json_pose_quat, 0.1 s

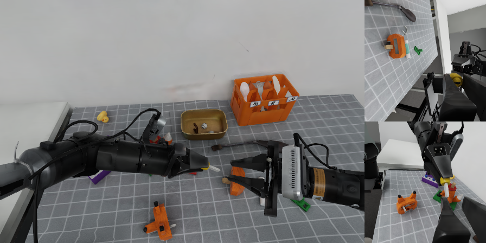R 210 -54 227, 28 94 -21, 95 -25 18, 23. L 226 16 232, 7 -92 -38, -20 -38 90, 19. Camera 11 42 616, 66 2 -75, -1 -100 -3
{"right": {"position": [0.210, -0.054, 0.227], "rotation": [0.326, -0.580, -0.521, -0.536], "gripper": 0.023}, "left": {"position": [0.226, 0.016, 0.232], "rotation": [0.552, 0.827, -0.065, 0.086], "gripper": 0.019}}

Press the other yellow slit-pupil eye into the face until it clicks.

{"right": {"position": [0.212, -0.052, 0.228], "rotation": [0.326, -0.583, -0.515, -0.537]}, "left": {"position": [0.225, 0.013, 0.247], "rotation": [0.569, 0.814, -0.067, 0.095], "gripper": 0.000}}
